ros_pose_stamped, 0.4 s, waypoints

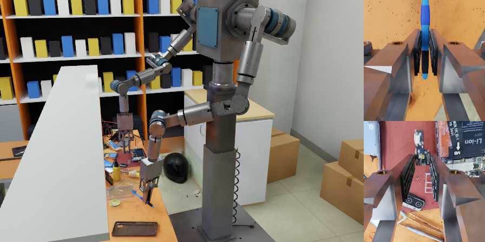R 452 -220 51, -1 0 -100, -97 26 0, 19. L 488 298 58, 8 -24 -97, -94 -33 1, 9. Base. Camera 807 1513 863, -34 -87 -34, -93 37 0
right_pose: {position: {x: 0.4518, y: -0.2201, z: 0.0508}, orientation: {x: 0.609, y: -0.793, z: 0.000, w: 0.004}}
right_gripper: {position: 0.0186}
left_pose: {position: {x: 0.4878, y: 0.2985, z: 0.0584}, orientation: {x: 0.809, y: -0.573, z: 0.102, w: 0.079}}
left_gripper: {position: 0.0089}
base: {forward: 0.0000, left: 0.0000, turn_left: 0.000}

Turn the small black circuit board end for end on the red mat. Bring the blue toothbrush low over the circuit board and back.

right_pose: {position: {x: 0.4488, y: -0.2060, z: 0.0528}, orientation: {x: 0.676, y: -0.737, z: -0.003, w: 0.003}}
right_gripper: {position: 0.0049}
left_pose: {position: {x: 0.4851, y: 0.2780, z: 0.0634}, orientation: {x: 0.818, y: -0.561, z: 0.101, w: 0.076}}
left_gripper: {position: 0.0000}
base: {forward: -0.0008, left: -0.0004, turn_left: 0.001}
